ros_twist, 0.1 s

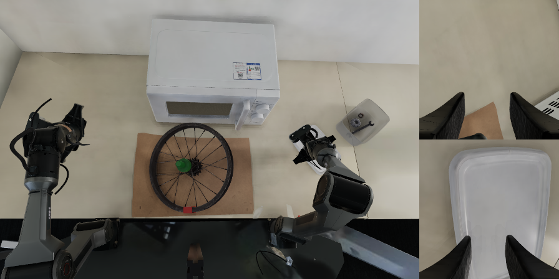R 289 -450 49, 22 -33 -92, 46 -79 40, 32. L 284 350 255, 44 14 -89, 86 -34 37, 41. Camera 17 2 984, 32 -6 -95, -1 -100 6

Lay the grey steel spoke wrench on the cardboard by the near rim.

right_twist: {linear: {x: 0.119, y: -0.191, z: 0.106}, angular: {x: 0.24, y: -0.22, z: -0.89}}
right_gripper: {position: 0.037}
left_twist: {linear: {x: 0.000, y: 0.000, z: 0.000}, angular: {x: 0.00, y: 0.00, z: 0.00}}
left_gripper: {position: 0.042}
